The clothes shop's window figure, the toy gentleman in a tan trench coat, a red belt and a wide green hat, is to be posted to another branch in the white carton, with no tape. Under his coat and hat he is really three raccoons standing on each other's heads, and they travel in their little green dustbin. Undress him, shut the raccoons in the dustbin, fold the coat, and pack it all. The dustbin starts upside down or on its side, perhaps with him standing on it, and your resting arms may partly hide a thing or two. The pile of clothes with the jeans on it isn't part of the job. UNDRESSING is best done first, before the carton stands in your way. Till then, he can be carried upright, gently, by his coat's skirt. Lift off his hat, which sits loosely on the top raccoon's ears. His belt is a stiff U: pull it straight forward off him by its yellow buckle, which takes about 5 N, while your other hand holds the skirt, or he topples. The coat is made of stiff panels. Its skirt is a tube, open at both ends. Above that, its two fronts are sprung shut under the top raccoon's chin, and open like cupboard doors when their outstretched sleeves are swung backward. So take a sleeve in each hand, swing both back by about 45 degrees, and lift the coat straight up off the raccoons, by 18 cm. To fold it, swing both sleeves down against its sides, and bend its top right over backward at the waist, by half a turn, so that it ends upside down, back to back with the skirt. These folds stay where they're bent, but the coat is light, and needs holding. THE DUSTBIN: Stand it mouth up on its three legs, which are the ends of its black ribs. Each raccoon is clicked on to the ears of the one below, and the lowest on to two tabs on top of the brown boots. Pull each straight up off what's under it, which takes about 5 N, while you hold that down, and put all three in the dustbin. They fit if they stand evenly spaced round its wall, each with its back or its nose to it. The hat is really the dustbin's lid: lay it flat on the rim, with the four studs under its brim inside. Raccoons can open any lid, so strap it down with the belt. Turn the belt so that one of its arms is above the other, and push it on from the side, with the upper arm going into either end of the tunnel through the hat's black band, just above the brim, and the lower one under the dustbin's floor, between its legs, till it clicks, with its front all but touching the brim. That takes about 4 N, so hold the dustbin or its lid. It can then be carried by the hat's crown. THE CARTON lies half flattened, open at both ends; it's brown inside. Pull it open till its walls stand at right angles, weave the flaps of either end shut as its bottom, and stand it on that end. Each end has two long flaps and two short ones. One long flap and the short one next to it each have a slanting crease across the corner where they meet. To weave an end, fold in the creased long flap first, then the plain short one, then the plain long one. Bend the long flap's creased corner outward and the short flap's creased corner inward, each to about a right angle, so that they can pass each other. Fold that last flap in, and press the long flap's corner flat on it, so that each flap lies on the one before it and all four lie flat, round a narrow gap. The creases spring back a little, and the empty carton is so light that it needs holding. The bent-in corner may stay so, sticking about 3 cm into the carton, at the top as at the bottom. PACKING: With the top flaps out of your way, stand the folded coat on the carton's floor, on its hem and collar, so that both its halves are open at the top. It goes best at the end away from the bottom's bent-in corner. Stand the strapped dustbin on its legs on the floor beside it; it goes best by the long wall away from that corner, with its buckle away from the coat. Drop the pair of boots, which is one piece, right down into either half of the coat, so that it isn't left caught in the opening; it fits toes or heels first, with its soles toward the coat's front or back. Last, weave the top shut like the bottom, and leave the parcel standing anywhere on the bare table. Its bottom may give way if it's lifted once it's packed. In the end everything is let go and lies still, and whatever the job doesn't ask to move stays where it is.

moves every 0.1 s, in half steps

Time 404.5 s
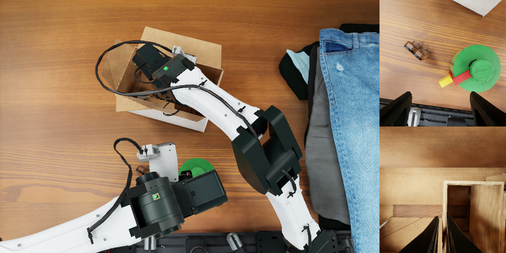C571 R496703344510593535595501469010 L490675277498593536599496516062

R500506500500500500511 L491506502501502507500
R499506498 L490506501502502509500
R499506498 L490506501502502509500
R499506498 L491506502501502507500
R492488506502500506500 L491506502502502506500
R483468514506500508500 L491506502501502507500
R484436516509500511500 L490506501502502509500
R486402517510500512500 L490506501502502509500
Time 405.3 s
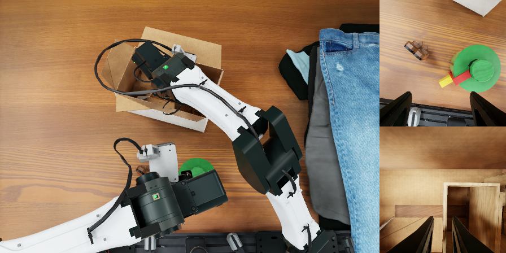C571 R496700345511593535595501469020 L490675277498593536599496516062

R490378513510500512500 L491506502501502507500
R493358514510500512500 L491506502501502507500
R496358514509500511500 L490506501502502509500
R496364514509500511500 L490506501502502509500
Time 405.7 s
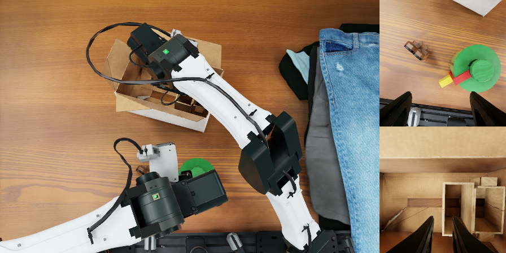C571 R496683344511593535595501469020 L490675277498593536599496516062

R495374507512500511500 L491506502501502507500
R495386497512498511500 L491506502502502506500
R514400483510494512495 L491506502501502507500
R529406473509490514495 L490506501502502509500
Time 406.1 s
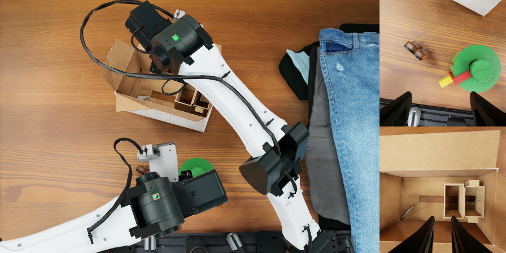C571 R497667343508592539595505469019 L490675277498593536599496516062

R564418446512478514490 L501500502504502505500
R589418428517466517493 L513496503504502499500
R619440406520454512493 L535494507506502498500
R631466398524446506500 L557492509508502494500
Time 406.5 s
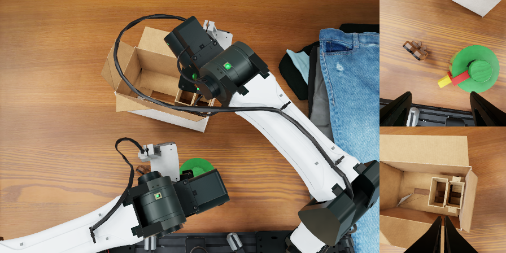C571 R512658331496587549598514484002 L492675278499593536598495517062

R632500393527440495495 L578500516509502495500
R625520393529436488500 L584508516509502498500
R614528399533436483500 L578514518507502502500
R604532406534438482500 L572512518507502502500
